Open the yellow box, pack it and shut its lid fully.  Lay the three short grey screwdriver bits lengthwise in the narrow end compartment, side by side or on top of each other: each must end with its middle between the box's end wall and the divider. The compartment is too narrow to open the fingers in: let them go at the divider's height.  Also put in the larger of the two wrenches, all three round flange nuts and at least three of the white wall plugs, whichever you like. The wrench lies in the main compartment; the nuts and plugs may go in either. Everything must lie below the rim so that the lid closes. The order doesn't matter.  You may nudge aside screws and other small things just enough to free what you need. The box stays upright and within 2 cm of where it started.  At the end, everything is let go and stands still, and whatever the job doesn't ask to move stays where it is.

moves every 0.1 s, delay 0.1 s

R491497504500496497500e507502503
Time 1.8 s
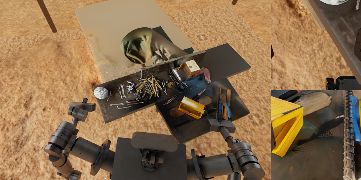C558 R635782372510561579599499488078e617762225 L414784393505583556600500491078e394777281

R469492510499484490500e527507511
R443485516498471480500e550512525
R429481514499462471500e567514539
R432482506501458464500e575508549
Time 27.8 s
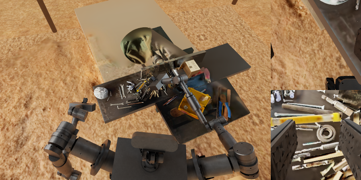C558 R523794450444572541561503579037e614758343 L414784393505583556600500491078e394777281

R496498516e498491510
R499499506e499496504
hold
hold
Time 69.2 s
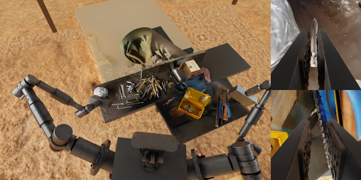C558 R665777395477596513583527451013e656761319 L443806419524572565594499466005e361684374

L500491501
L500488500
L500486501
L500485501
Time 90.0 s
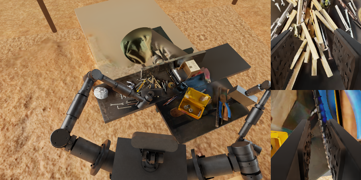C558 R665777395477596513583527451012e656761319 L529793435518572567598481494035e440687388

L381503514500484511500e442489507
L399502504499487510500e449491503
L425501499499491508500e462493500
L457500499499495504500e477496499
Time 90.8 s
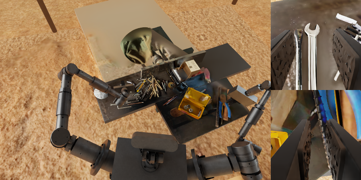C558 R665777395477596513583527451012e656761319 L473795441486573567598500520035e410682392

hold
L502505499502500492500
L503510499503500486500
L500509499501500490500
L500508499501501491500
L502509499502501489500
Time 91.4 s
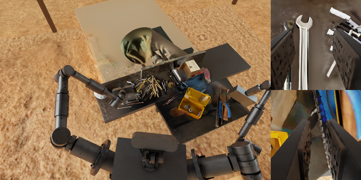C558 R665777395477596513583527451012e656761319 L476798440498572569597484518035e404686392

L500510499502500489500
L499509499502500490500
L499508498501501491500e472526493
L499508498501501492500e471529492
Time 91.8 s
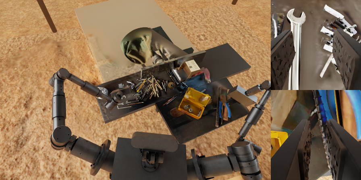C558 R665777395477596513583527451012e656761319 L477801440511569571593468517035e396691390

L497508498501500495500
L497506499
L497505499e489516495
L497504500e487519494
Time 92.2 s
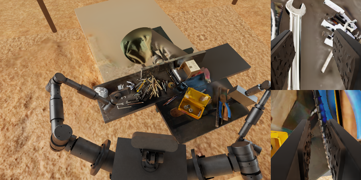C558 R665777395477596513583527451012e656761319 L477803439516568572591462515035e389699388

L498503499
L498503499
L498502500
L497503500e493511496
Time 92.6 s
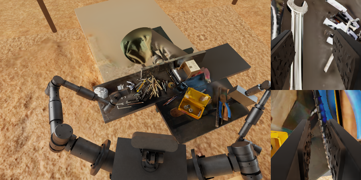C558 R665777395477596513583527451012e656761319 L476804439516568572591462516035e385703387

L497503499499500501500e492513495
L497503499
L498502500499499504500
L497502500499500508500
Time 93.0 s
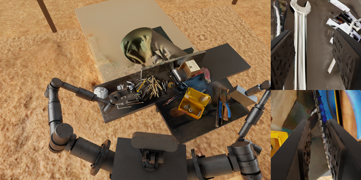C558 R665777395477596513583527451012e656761319 L474805439514569571592464517035e384706386

L499501499499500508500
L500501499498500510500
L501502500498500513500
L503501501499500511500
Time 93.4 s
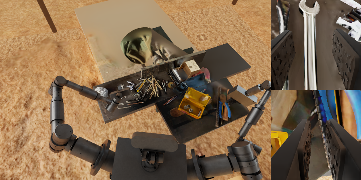C558 R665777395477596513583527451012e656761319 L473806439504572570596478517035e390704388

L503501500498500511500
L502501500498500513500
L503501500498500511500
L502501500499500505500
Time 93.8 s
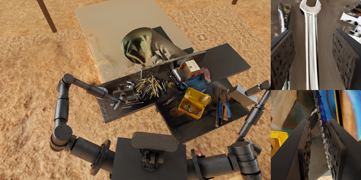C558 R665777395477596513583527451012e656761319 L473807439491573568598496518035e401703391

hold
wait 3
L498502501
L496504502
L497505501
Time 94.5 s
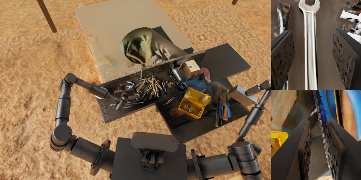C558 R665777395477596513583527451012e656761319 L473807439489573568598499518035e403703391

L499504500
L500505500
L500505500
L500503499
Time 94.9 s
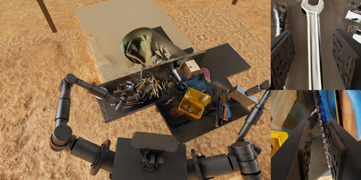C558 R665777395477596513583527451012e656761319 L472809440488573568598499518035e403703391

hold
L500500500500500500482
L500500500500500500482
L500501500500500500492
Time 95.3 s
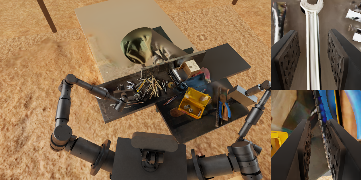C558 R665777395477596513583527451012e656761319 L472809440488572568598499518026e403704391

L500501500500500500493
L500500500500500500493
L500494500
L500489500
L500487500
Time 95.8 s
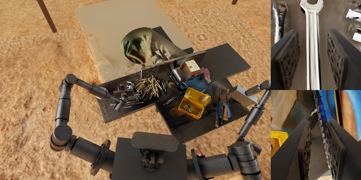C558 R665777395477596513583527451012e656761319 L472809440488573568598499518026e403703391

L500486500
L500486501
L500486501
L500486501
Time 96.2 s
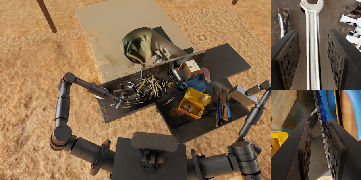C558 R665777395477596513583527451012e656761319 L473804439489573567598499518026e402700391

L500485501
L500492501
L500497501
hold
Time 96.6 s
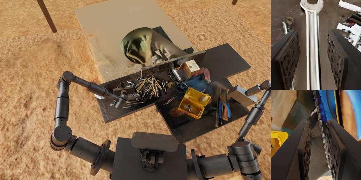C558 R665777395477596513583527451012e656761319 L473800439489573567598499518026e402698391

hold
L511499500500504500490e504497501
L540496496500513498490e516491503
L573492489500524497490e531483504
L597489478501532497490e543477503
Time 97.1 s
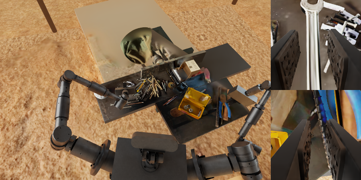C558 R665777395477596513583527451012e656761319 L483799439498573568600498505026e406695392

L604487466502537498490e550472501
L598489456502538501490e550470497
L580491453502535502490e546471494
L558495458501528503490e536476493
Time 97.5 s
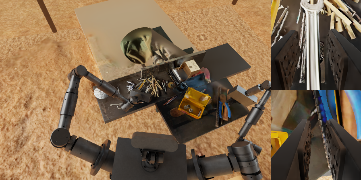C558 R665777395477596513583527451012e656761319 L524795422534572560589496454025e424685392

L532498474501516503490e522486495
L513498490501506501490e509494497
L503499498
L500499501
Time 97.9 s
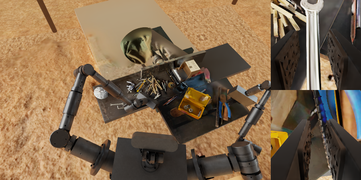C558 R665777395477596513583527451012e656761319 L536794410545573551577498436025e433679390

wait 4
L504499500500501499490e500501500
L516498501500503497490e503504500
L533495501500506495490e508507499
L547492500501509493490e513509498
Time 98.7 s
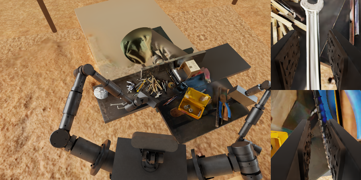C558 R665777395477596513583527451012e656761319 L540793413548571551575498434025e434680389

L559490496501512492490e517512497
L565488494501515491490e520515496
L568486490501517491490e521516495
L567487487502518493490e523518493
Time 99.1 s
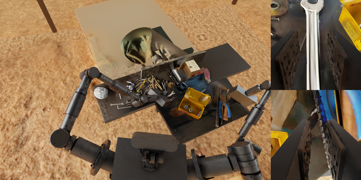C558 R665777395477596513583527451012e656761319 L565788412565563541560490420025e441685388

L565488483502519494490e525521491
L559491481502519496490e526522490
L552495481503518499490e526522488
L544500481503518501490e526522486
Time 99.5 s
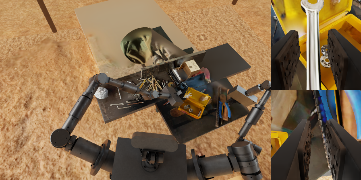C558 R665777395477596513583527451012e656761319 L591783405579557523535490407025e452693384

L534505482502516503490e524522486
L525509485502514505490e523520485
L517513489504513507490e521519484
L509516492503510508490e519518485
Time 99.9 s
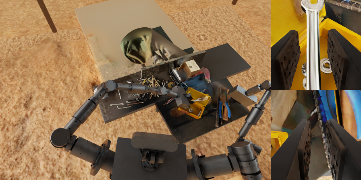C558 R665777395477596513583527451012e656761319 L604785399579561507512495401025e461702378

L504516495502508509490e517516485
L499516497501506508490e514514487
L497514498501504507490e510511490
L497511499501503505490e507508492
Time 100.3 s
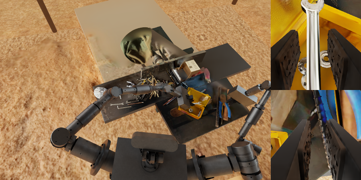C558 R665777395477596513583527451012e656761319 L605791398572570500502499400025e468708373

L498506500500501503490e504504495
L499502499e501502498
hold
hold
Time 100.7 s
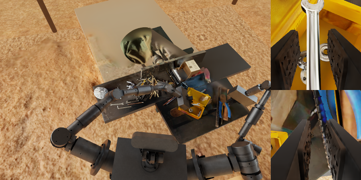C558 R665777395477596513583527451012e656761319 L604793397569572500500500400025e470710371

hold
hold
L500505500
L500510500
L501512498
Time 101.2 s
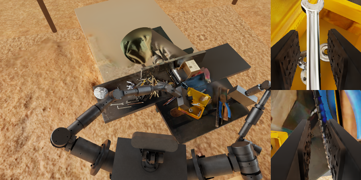C558 R665777395477596513583527451012e656761319 L604795398569572500500499400025e470711370

L501513498
L500512498
L500512498
L500512499
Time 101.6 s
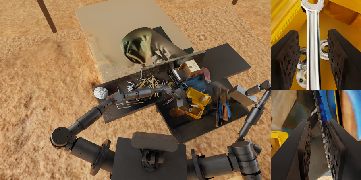C558 R665777395477596513583527451012e656761319 L604800397569573500500499400025e471716368

L500512498
L501512498
L501512498
L500508498
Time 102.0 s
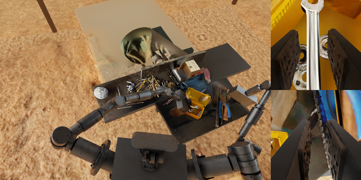C558 R665777395477596513583527451012e656761319 L605804397569572500500499400025e472720365

L500502499
L500500500500500500514
L500500500500500500507
hold
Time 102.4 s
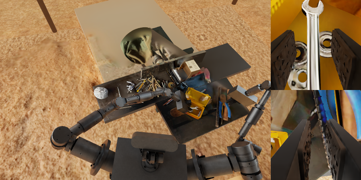C558 R665777395477596513583527451012e656761319 L605806396569572499500499400033e473721364

hold
hold
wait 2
L500494500
L500489501
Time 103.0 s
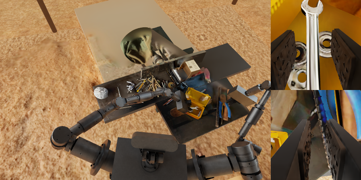C558 R665777395477596513583527451012e656761319 L605806396569572499500499400032e473721364

L500486501
L500486501
L500486502501500500482
L500486501501500500482
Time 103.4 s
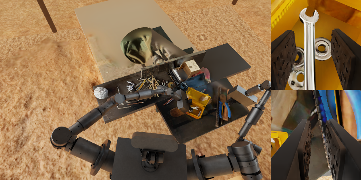C558 R665777395477596513583527451012e656761319 L605801395569573499500498400026e472716367

L500486501500500500493
L500486502
L500487501
L500486500
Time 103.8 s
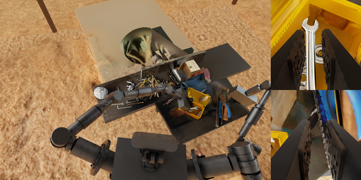C558 R665777395477596513583527451012e656761319 L605795395569573499500499400014e471712370

L500486500
L500486501
L500486501
L500486501
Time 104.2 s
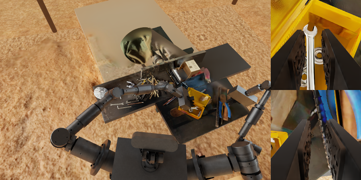C558 R665777395477596513583527451012e656761319 L605790395569573499500499400014e470707372

L500486501
L500487501
L500492501
L500498501
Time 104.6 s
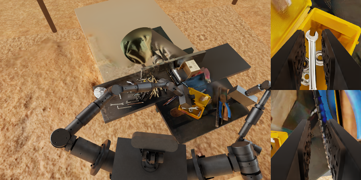C558 R665777395477596513583527451012e656761319 L605785395569573499500499400014e469703373

hold
hold
L496500504e497500502
L486503514500501501500e490501507
L472506528500502502500e482502512
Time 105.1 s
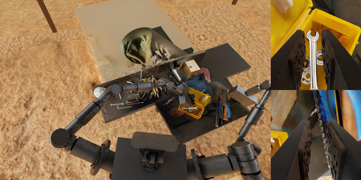C558 R665777395477596513583527451012e656761319 L604784397569573499499499400014e467703374

L456510540500502503500e473502518
L442512550499502504500e464503521
L429514554499503504500e456504522
L418516554498504503500e449504522
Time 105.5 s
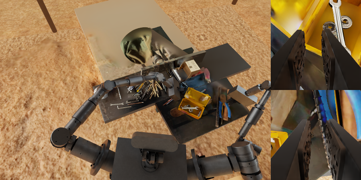C558 R665777395477596513583527451012e656761319 L584788413565576495494499400014e455704381

L410515551498505502500e445504520
L402515548498505501500e439505517
L398511544498505499500e438504513
L396511535498505498500e437503508
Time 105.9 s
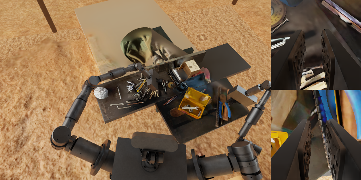C558 R665777395477596513583527451012e656761319 L546794435563577488485497401014e433705389

L401507527499505498500e440502504
L404504522500504497500e443501500
L411502515500504496500e447500497
L422500509500503496500e455499495
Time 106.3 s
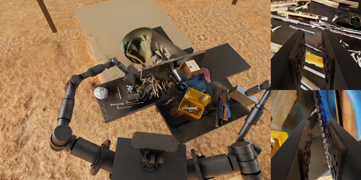C558 R665777395477596513583527451012e656761319 L505797445565574483477497403014e408706391

L437499506500502497500e464498494
L454499503501502497500e474499495
L473499501e484499496
L490499501e495500499
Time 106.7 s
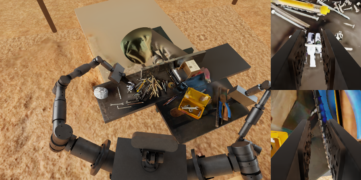C558 R665777395477596513583527451012e656761319 L481795448568571481474500404014e394705389

hold
hold
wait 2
L500504500
L500507501
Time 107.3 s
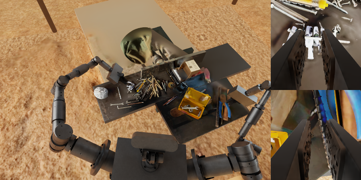C558 R665777395477596513583527451012e656761319 L479796448568571481473500404014e393705388

L500507501
L501506501
L501507501
L500506500
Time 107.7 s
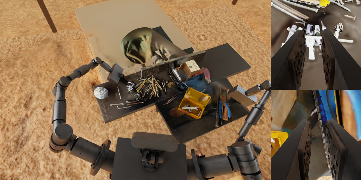C558 R665777395477596513583527451012e656761319 L480798449568571481473500404014e394707388

L500505500
L500505501
L501504501
L500504500
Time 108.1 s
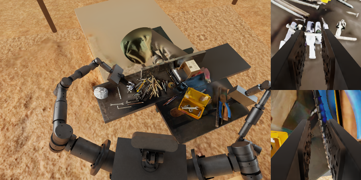C558 R665777395477596513583527451012e656761319 L480800449568571481473500404014e395709388

L500504500
L500503500
L501503500
L500502501
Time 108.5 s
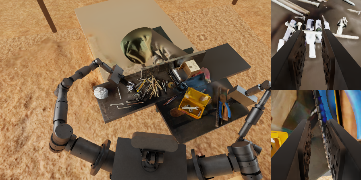C558 R665777395477596513583527451012e656761319 L480801449568571481473500404014e396710388

L500503500
L501503500
L500503500
L500503501
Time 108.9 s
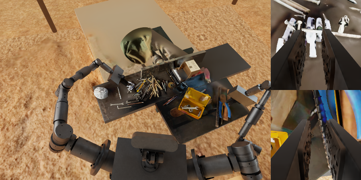C558 R665777395477596513583527451012e656761319 L480803449568571481473500404014e397711388

L500503501
L501503500
L500503500
L500503500
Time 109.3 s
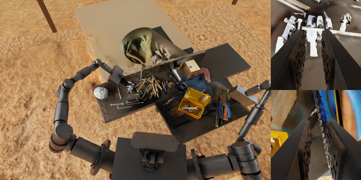C558 R665777395477596513583527451012e656761319 L480804449568571481473500404014e398712388

hold
hold
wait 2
L499504501
L497508501
